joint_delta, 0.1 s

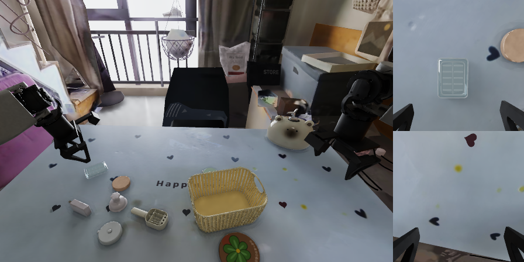R joints -88 -66 80 109 2 -26 99, 527 -294 162, 0 0 -100, 96 28 0, 89. L joints 75 68 -71 -84 15 48 77, 646 430 102, 17 -25 -95, -83 -56 0, 89. Torso joints -555. Base. Head 0 33. Camera 152 62 509, 84 0 -55, 0 -100 0

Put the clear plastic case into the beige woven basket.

B509497500
